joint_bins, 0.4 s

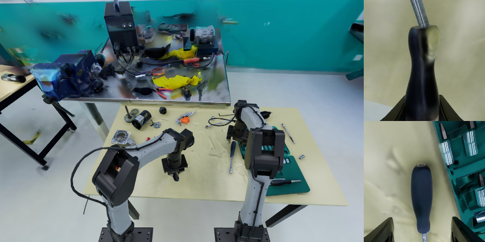R joints -5 120 99 -66 1 13, 413 -269 69, 5 -1 -100, -31 -95 0, 53. L joints -38 104 76 -66 0 -54, 246 40 63, -7 4 -100, 28 -96 -6, 26. Camera -113 -15 809, 68 2 -74, 1 -100 -3

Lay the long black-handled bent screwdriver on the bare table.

129 129 119 138 128 129 135 116 136 115 146 130 170 0
